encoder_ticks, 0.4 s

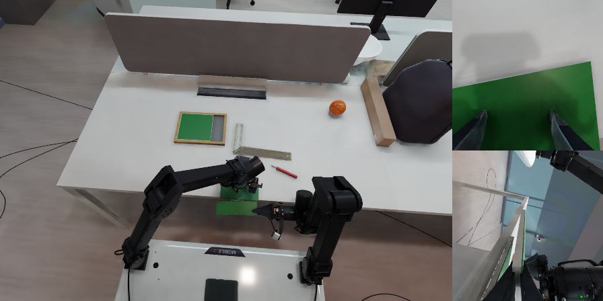R joints 6 113 13 62 -82 -142, 195 -110 34, 0 100 -8, -22 8 97, 9. L joints -53 122 93 -46 -14 -41, 307 -44 24, 30 -5 -95, -17 -99 -1, 66. Camera -101 -7 934, 53 3 -85, 7 -100 1
2119,3335,2192,2758,1113,431,9,1440,3438,3108,1520,1890,1579,66

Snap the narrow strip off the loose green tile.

2294,3263,2158,2954,1342,827,0,1456,3390,3234,1353,1877,1572,66
